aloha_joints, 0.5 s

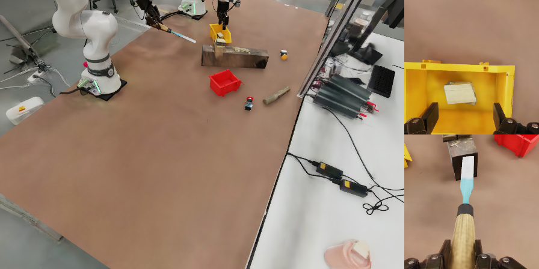R joints 122 -20 -30 -154 -58 127 119, 85 -115 202, 53 14 -83, 27 -96 1, 33. L joints -25 -1 -15 -152 10 151 -95, 329 264 108, 6 6 -100, 72 -69 0, 68. Camera 848 -1162 870, -23 56 -80, 89 45 6
[-0.443, -0.013, -0.263, -2.659, 0.173, 2.630, -1.653, 0.79, 2.132, -0.345, -0.522, -2.692, -1.012, 2.224, 2.081, 0.38]

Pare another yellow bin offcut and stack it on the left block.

[-0.432, -0.024, -0.256, -2.685, 0.169, 2.640, -1.717, 0.78, 2.132, -0.345, -0.522, -2.692, -1.012, 2.224, 2.081, 0.00]
